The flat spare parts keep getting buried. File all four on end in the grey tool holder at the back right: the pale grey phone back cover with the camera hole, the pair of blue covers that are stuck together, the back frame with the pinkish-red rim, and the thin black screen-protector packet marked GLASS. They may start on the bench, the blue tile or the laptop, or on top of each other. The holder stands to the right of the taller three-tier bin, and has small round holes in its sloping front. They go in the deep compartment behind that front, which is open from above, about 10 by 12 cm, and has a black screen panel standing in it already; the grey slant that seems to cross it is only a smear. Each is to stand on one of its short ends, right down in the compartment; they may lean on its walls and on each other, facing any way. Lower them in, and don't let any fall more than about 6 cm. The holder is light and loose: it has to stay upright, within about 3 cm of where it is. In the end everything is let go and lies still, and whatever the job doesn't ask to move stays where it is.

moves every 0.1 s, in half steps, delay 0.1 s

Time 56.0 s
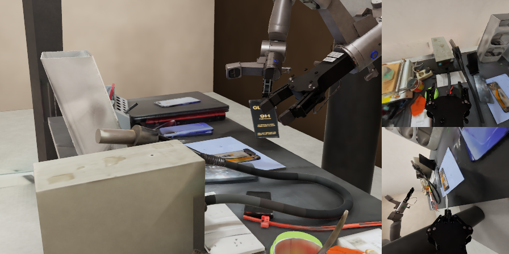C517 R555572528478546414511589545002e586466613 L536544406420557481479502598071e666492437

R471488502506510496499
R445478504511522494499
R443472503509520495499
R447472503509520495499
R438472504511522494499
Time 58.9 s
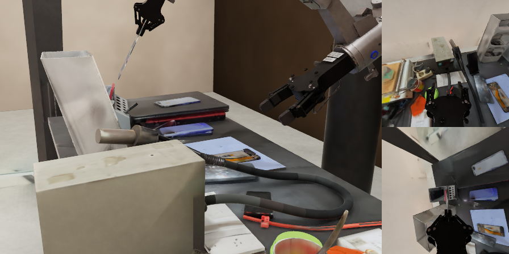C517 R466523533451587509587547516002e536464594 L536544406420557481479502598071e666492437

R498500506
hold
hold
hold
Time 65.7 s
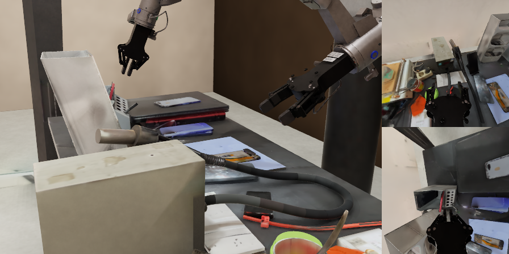C517 R456550535460592495587539529009e542478588 L536544406420557481479502598071e666492437

R547528540489490511500
R547532544493490508500
R539528549490486515500
R543534555491488512500e581500536
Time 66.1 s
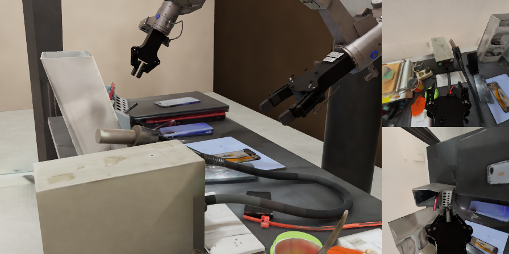C517 R462553542450585483579552532009e556478598 L536544406420557481479502598071e666492437

R538538558494490510500e580512521
R532540560489494511500
R532544566492494510500
R524544571496496511500e554510504
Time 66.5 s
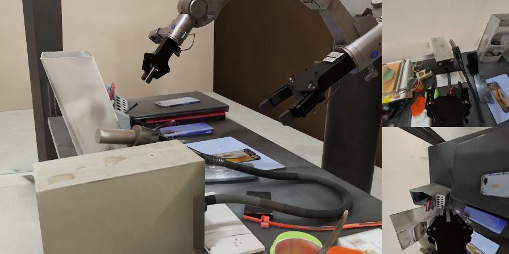C517 R468559552444578472570563534009e569477604 L536544406420557481479502598071e666492437

R517544571496496509500e553522491
R516542564493500508500
R509528544
R508524535499500502500
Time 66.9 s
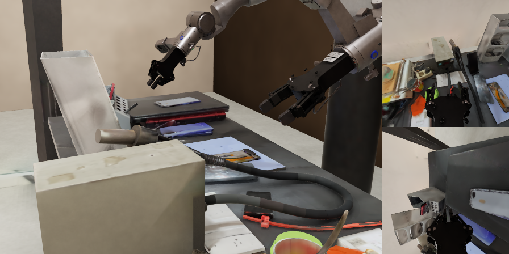C517 R470566564439572467564569533009e577478604 L536544406420557481479502598071e666492437

R504520529498498506500e516518487
R507522533499498504500e518520486
R506518528497502503500
R503514525497502503500
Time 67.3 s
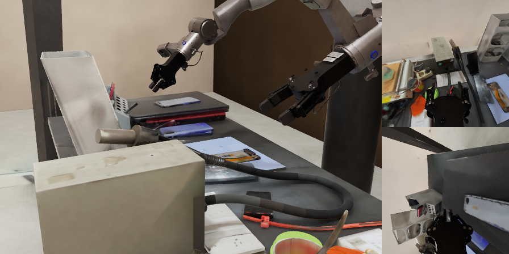C517 R470569568437570465561572534009e579480603 L536544406420557481479502598071e666492437

R506514517
R505512515499500502500
R502508511
R504510512
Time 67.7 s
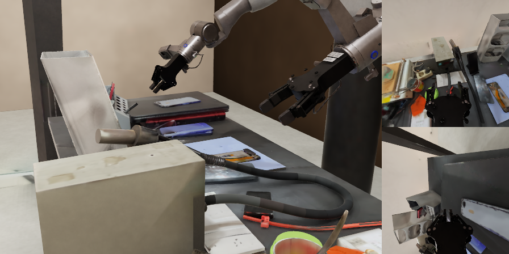C517 R470571572435567465559574532009e579481603 L536544406420557481479502598071e666492437

R505510510499498502500
R503510510
R504508506e505508493
Re505508493
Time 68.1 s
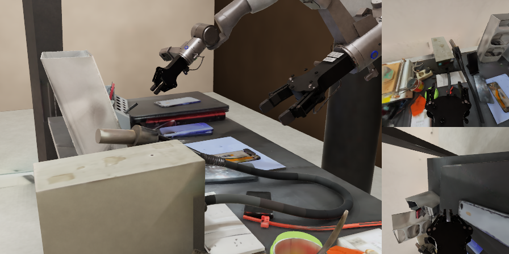C517 R471572574435566464558575533009e579481603 L536544406420557481479502598071e666492437

hold
hold
hold
R494518498
R489534496
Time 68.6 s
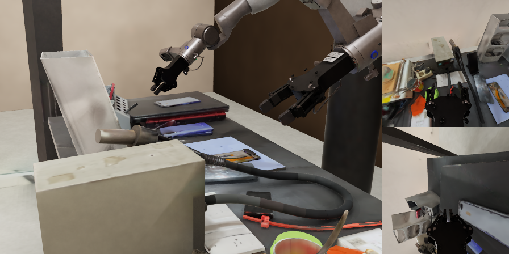C517 R470573574435567464558575533009e579482601 L536544406420557481479502598071e666492437

R485542490
R483542489
R491528494
R500516500
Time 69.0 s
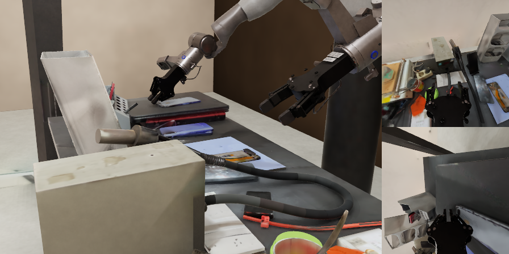C517 R468580573435567464558575533009e575486597 L536544406420557481479502598071e666492437

R512508507
R522504511
R544504524
R560502534
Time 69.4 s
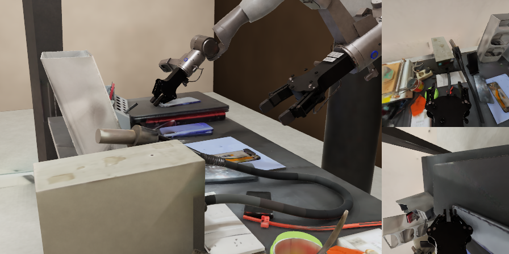C517 R471582574435566463558575532009e576486597 L536544406420557481479502598071e666492437

R568506541
R568504540
R568504540
R568506540e546482514
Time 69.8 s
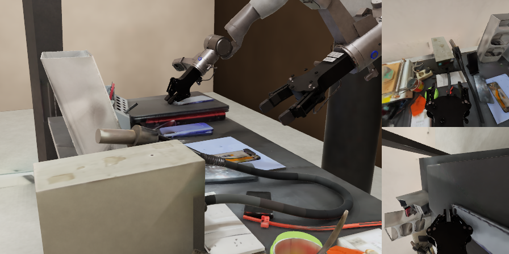C517 R483582581434566463558575532009e584482602 L536544406420557481479502598071e666492437

R555504534e538488506
R544504524
R527470513498502499500
R516436508
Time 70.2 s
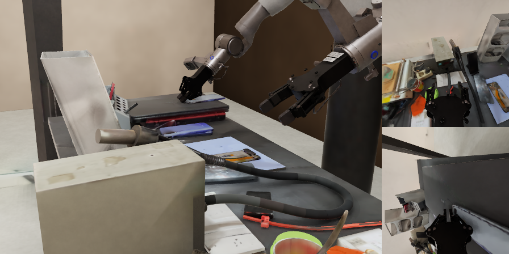C517 R493581586434566464558575532008e591478604 L536544406420557481479502598071e666492437

R531448521498498506500
R556480533498496510500
R569504538498498506500
R568504541497500503532
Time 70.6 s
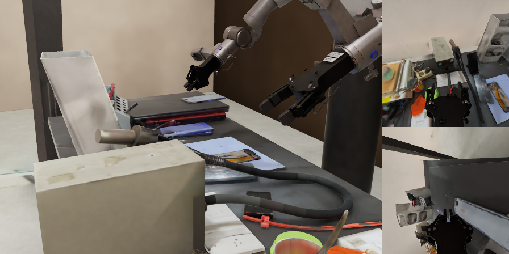C517 R498573589432562461554578531008e597472608 L536544406420557481479502598071e666492437

R568502541496498505532
R566504541498498506522
R566506541498500506505
R568506540495500507500
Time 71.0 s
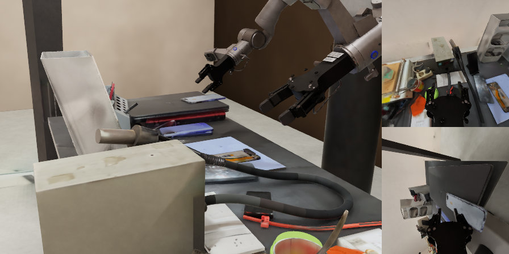C517 R510572596429557458549582529040e602469608 L536544406420557481479502598071e666492437

R568508540496498505500
R566510539496498505500
R563510537495500507500
R558512533496500505500
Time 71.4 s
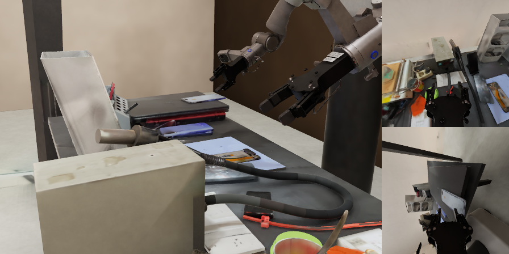C517 R522572603427551455543586527040e604469608 L536544406420557481479502598071e666492437

R536510523
R516522513499500504500
R509530506498500506500
R506532502496502505500
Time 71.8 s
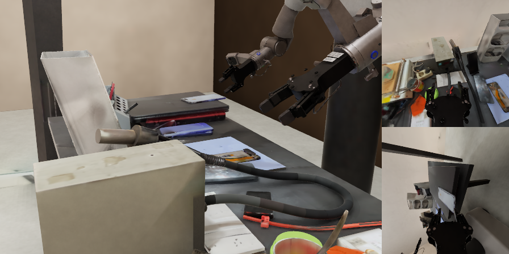C517 R531575608425547453540588525040e602473605 L536544406420557481479502598071e666492437

R501526503
R499522502499500504500
R500516500
R500516500499502502500
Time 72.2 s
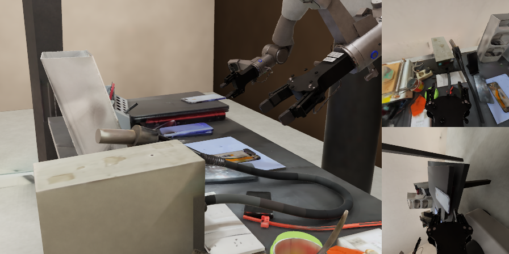C517 R532580609424544453537590524040e596481601 L536544406420557481479502598071e666492437

R502514501497500501500
R502514501
R499514504499502502500
R498510499
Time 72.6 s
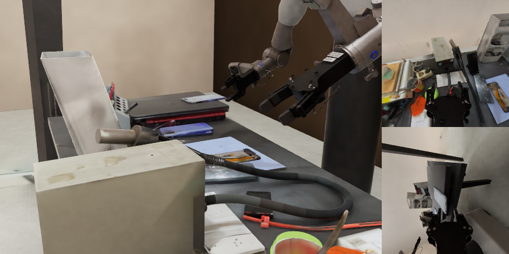C517 R533582609423543452536590523040e590486597 L536544406420557481479502598071e666492437

R496508499
hold
hold
hold
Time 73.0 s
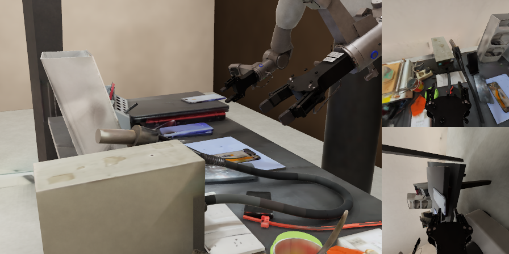C517 R532583610423542453536591522040e587489595 L536544406420557481479502598071e666492437

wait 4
R482500491
R464500482
R457494479499502502500
R455492483
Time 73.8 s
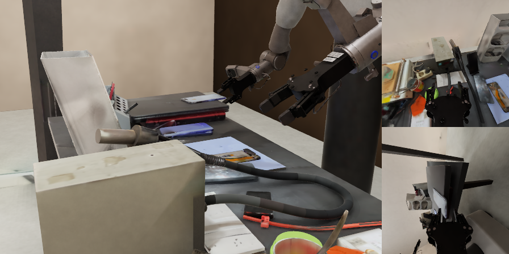C517 R528584607423543453537590522040e589487596 L536544406420557481479502598071e666492437

R473494487500500500460
R483494493500500500460
R496492500502500501473
R499492502502498501485
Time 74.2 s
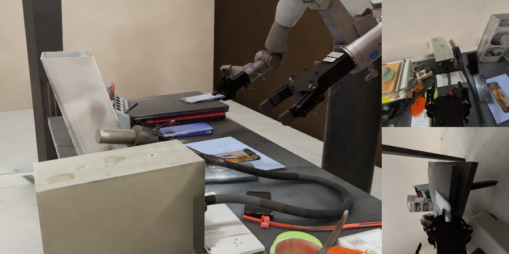C517 R522583604422542454536591521016e592485598 L536544406420557481479502598071e666492437

R502492505501498498485
R502492505501500498486
R497470501
R491448496
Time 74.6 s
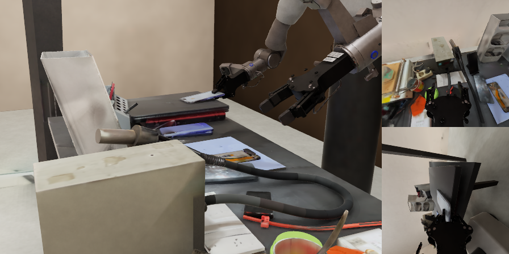C517 R522581604422542454536591521014e595482600 L536544406420557481479502598071e666492437

R488432493
R489430489503498499490
R477426482505498493493e550434526
R463420475506498490495e545432522
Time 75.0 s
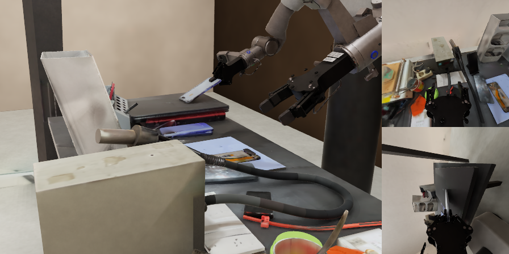C517 R518569602423544454538590522006e604471606 L536544406420557481479502598071e666492437

R471440482503498497495
R495478491500498500495
hold
hold
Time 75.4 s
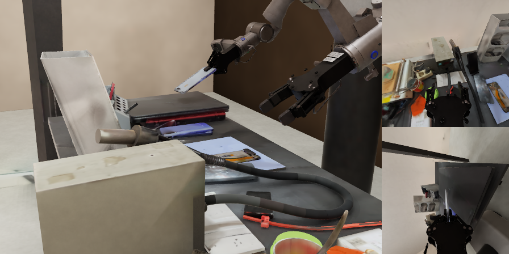C517 R514560599424547455540588524006e609464608 L536544406420557481479502598071e666492437

hold
R481496477502502494495
R464492454504506489495
R453482439504508489495
R471486459502504494495
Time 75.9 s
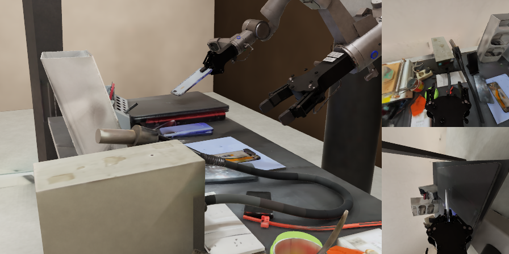C517 R510560594426553459547585525006e609463608 L536544406420557481479502598071e666492437

R471484459502504494495
R464492456505508487495
R451480438504506489495
R465484458
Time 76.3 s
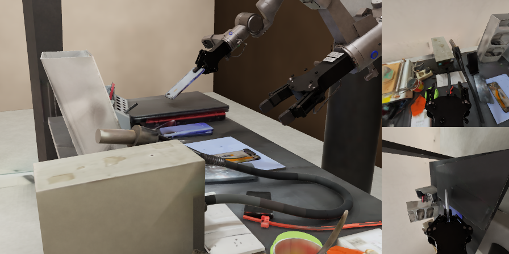C517 R504559585429560464555580525006e610464608 L536544406420557481479502598071e666492437

R465482456501504496495e498522489
R461488452504508489495e493532484
R448474437502508490495
R463480458
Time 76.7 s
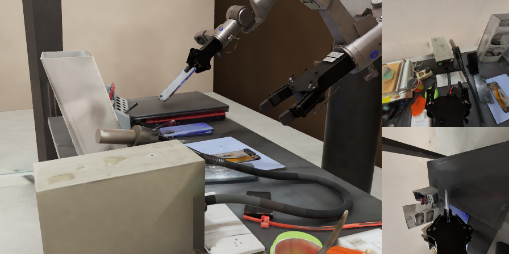C517 R498557578432566469561575525006e609467606 L536544406420557481479502598071e666492437

R467472457501502496495
R465468456504506491495
R454454441503506493495e472540483
R468468462e487538478
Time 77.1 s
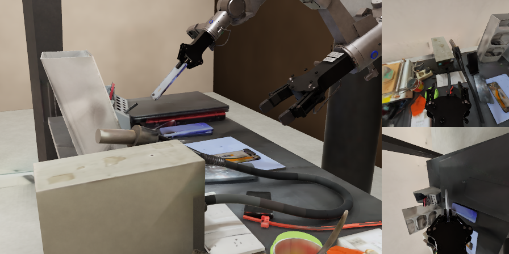C517 R491553570435571474567570523006e604471606 L536544406420557481479502598071e666492437

R458456449500506496495
R449446437506510485495
R432422415505508487495
R428420416504506489495e385546470
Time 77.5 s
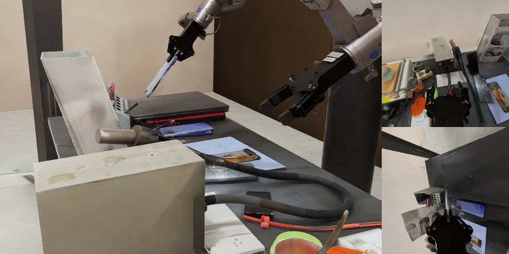C517 R484545559442579482576561521006e593480602 L536544406420557481479502598071e666492437

R430422417504506489495e373538463
R426420415504510491495
R426420420506510490495
R428420420505508487495
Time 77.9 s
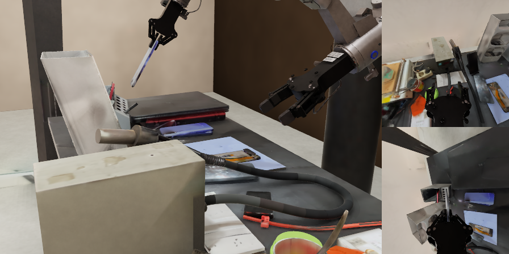C517 R474533545450586488584552518006e571486597 L536544406420557481479502598071e666492437

R448446452501504496495e387438503
R468470498507500505495
R494496504
hold
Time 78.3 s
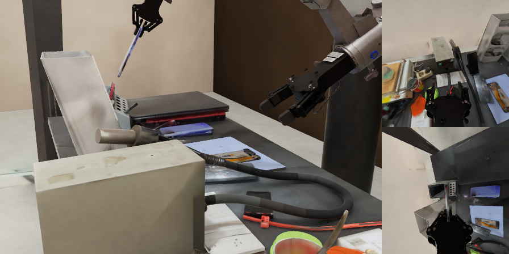C517 R465524535454588492587547517006e550479594 L536544406420557481479502598071e666492437

R499498504
R499498504
hold
hold
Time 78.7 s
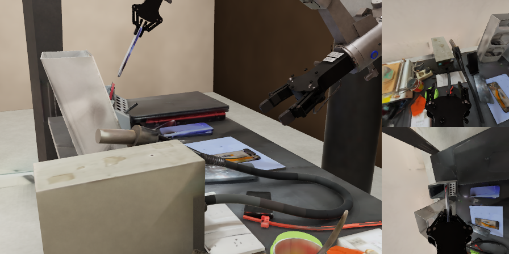C517 R465524535454588492587547517006e550478594 L536544406420557481479502598071e666492437

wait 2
R471496493500502496495
R443494486502500490495
R424486481503500488495
R442484488502500494495
R443498491502500494495
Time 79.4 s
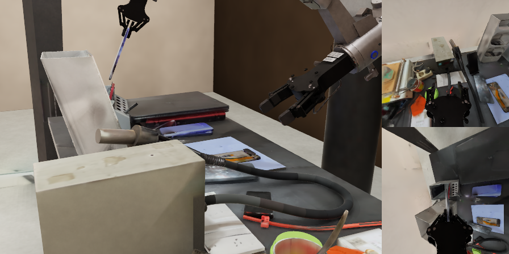C517 R455523533461592493590540517006e538473589 L536544406420557481479502598071e666492437

R443522482501500486495
R439524480501500486495
R454536486502500490495
R475558488502500490495
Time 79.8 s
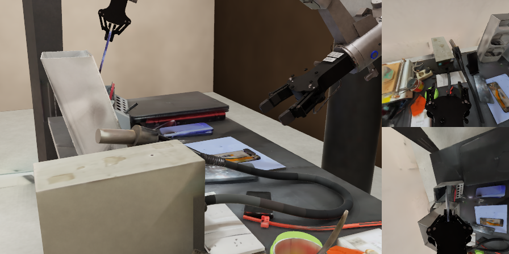C517 R445526531468595495593533517006e529470581 L536544406420557481479502598071e666492437

R488562491502500490495
R488562491502500490495
R488568493502500490495e493524441
R492564493499500491495e497524443
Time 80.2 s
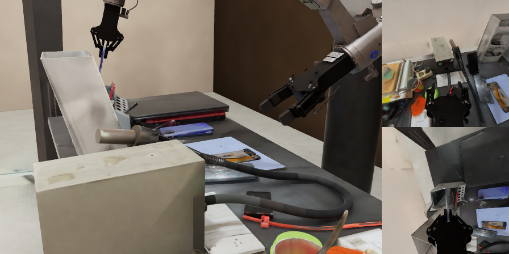C517 R440540531475597497595526518006e526472571 L536544406420557481479502598071e666492437

R499562487497500490495
R498556493500500494495
R497544492500500496495
R498536495500500496495
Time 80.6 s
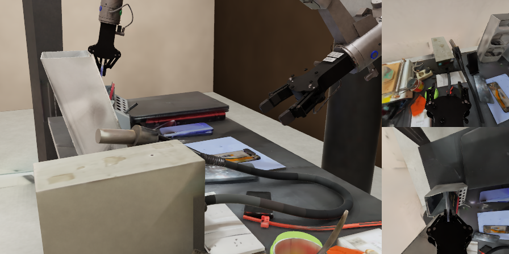C517 R439551530479598497596521518006e524474561 L536544406420557481479502598071e666492437

R500520496
R500516494e502508477
R500518494e504510478
R506524490
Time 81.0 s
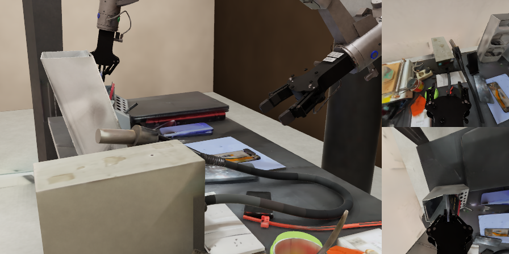C517 R438555530480598498596520518006e524474557 L536544406420557481479502598071e666492437

R506520496
R503516497
R504514495
R504514495
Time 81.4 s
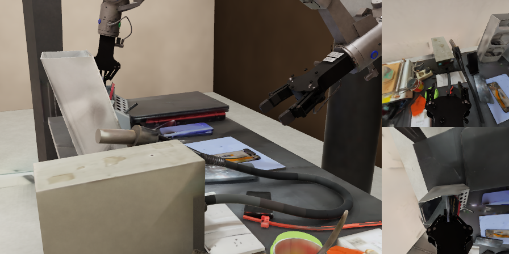C517 R439559530481598498597519518006e524475555 L536544406420557481479502598071e666492437

R502514494
R504510495
R502504494
R500502496
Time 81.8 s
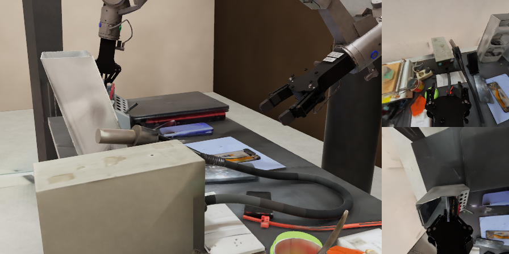C517 R439561530481598498597519517006e524475555 L536544406420557481479502598071e666492437

R501502496
R500500494
R500500494
R501502496
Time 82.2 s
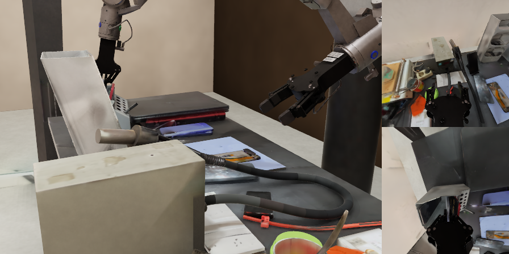C517 R439561530481598497597519518006e524475554 L536544406420557481479502598071e666492437

hold
hold
R501500498500500500514
R500500500500500500509
